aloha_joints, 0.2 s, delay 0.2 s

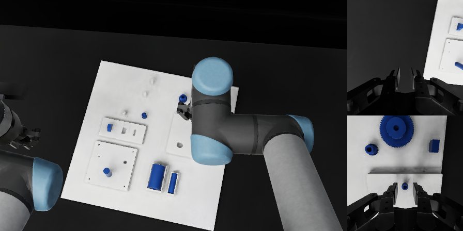R joints -178 -63 104 -131 -90 10, 582 -91 56, 1 0 -100, -13 -99 0, 27. L joints -189 -89 118 -119 -90 -9, 470 311 165, 0 0 -100, 0 -100 0, 21. Camera 248 -43 1069, 32 2 -95, 8 -100 0
[-3.302, -1.546, 2.052, -2.079, -1.569, -0.156, 0.24, -3.100, -1.108, 1.819, -2.286, -1.573, 0.178, 0.32]

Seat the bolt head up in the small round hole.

[-3.302, -1.546, 2.052, -2.079, -1.569, -0.156, 0.24, -3.100, -1.088, 1.827, -2.311, -1.572, 0.178, 0.32]
